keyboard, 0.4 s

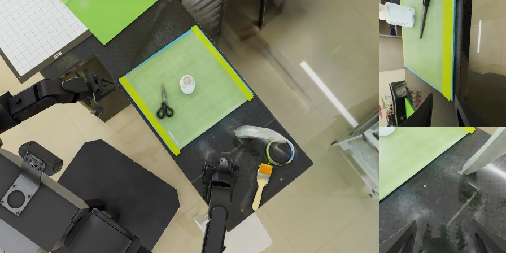R 104 1235 117, 10 68 73, 99 0 -14, 66. L -280 1246 377, 79 55 27, -45 82 -35, 27. Camera 1288, 0 98 18, 100 0 0

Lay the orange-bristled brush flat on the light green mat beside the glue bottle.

R> d35 f2 s30 e2
